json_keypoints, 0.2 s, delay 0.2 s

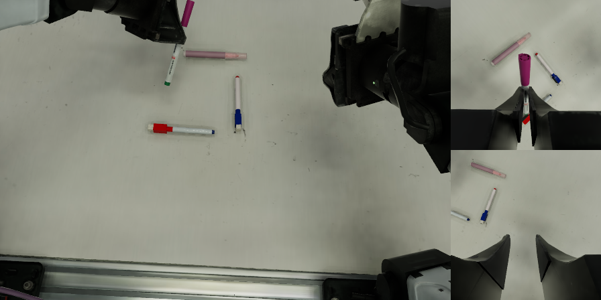R 291 -213 178, 76 32 -56, 37 -93 -3, 38. L 387 32 133, 42 -62 -66, -60 -74 31, 9. Camera -99 -65 704, 44 2 -90, 5 -100 1
{"right": {"points": [199.1, -251.7, 245.2, 279.9, -186.1, 179.0, 301.2, -239.5, 177.1]}, "left": {"points": [336.1, 106.2, 212.7, 378.3, 21.2, 137.8, 395.5, 42.6, 128.8]}}

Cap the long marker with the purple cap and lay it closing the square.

{"right": {"points": [196.4, -255.8, 247.2, 279.2, -197.4, 176.8, 297.7, -252.1, 176.8]}, "left": {"points": [370.5, 103.2, 183.2, 387.9, 69.1, 69.1, 391.4, 88.4, 65.6]}}
